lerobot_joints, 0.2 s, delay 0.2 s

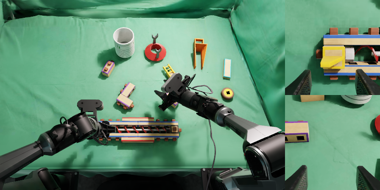R joints 20 94 -38 -59 -24 33, 345 -93 95, 57 57 -59, 75 -66 9, 50. L joints -52 77 -44 17 56 -57, 184 148 97, 26 0 -97, -1 -100 0, 47. Camera 0 0 851, 38 -2 -92, -2 -100 1
{"right_j1.pos": 19.6, "right_j2.pos": 93.9, "right_j3.pos": -38.3, "right_j4.pos": -59.4, "right_j5.pos": -24.4, "right_j6.pos": 33.5, "right_grip.pos": 50, "left_j1.pos": -51.8, "left_j2.pos": 77.3, "left_j3.pos": -44.2, "left_j4.pos": 17.2, "left_j5.pos": 55.9, "left_j6.pos": -57.3, "left_grip.pos": 47}

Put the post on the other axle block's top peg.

{"right_j1.pos": 10.0, "right_j2.pos": 86.5, "right_j3.pos": -37.4, "right_j4.pos": -43.7, "right_j5.pos": -0.7, "right_j6.pos": 32.8, "right_grip.pos": 49, "left_j1.pos": -51.8, "left_j2.pos": 77.3, "left_j3.pos": -44.2, "left_j4.pos": 17.2, "left_j5.pos": 55.9, "left_j6.pos": -57.3, "left_grip.pos": 48}
